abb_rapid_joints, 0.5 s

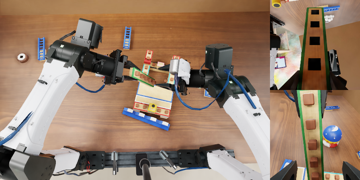R joints 9 72 54 -30 -58 -52, 274 -61 250, 21 89 -40, 98 -17 13, 56. L joints -18 90 82 -60 56 -102, 273 19 278, -6 -86 -50, 96 -18 19, 31. Camera 61 29 780, 30 -1 -95, -2 -100 0
T_ROB_R: MoveAbsJ [9.2,72.4,54.2,-30.2,-58.4,-52.1], vmax, fine, tool0;
T_ROB_R: g_MoveTo 55.8;
T_ROB_L: MoveAbsJ [-17.5,90.1,81.9,-60.5,56.4,-102.3], vmax, fine, tool0;
T_ROB_L: g_MoveTo 30.8;

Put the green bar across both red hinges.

T_ROB_R: g_MoveTo 55.4;
T_ROB_L: MoveAbsJ [-16.9,94.0,81.9,-58.3,61.2,-104.7], vmax, fine, tool0;
T_ROB_L: g_MoveTo 0.0;
